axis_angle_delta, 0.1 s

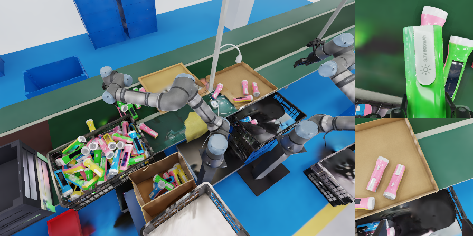R 378 -367 415, 47 -1 -88, 1 -100 2, 87. L 478 919 169, 0 0 -100, 57 -82 0, 42. Camera -461 643 1186, 58 -11 -81, -18 -98 0

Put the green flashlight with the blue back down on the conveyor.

right gripper: 8.7
left position: -1.5 7.7 -7.8; rotation: -0.85 0.53 0.01 0.1; gripper: 0.2
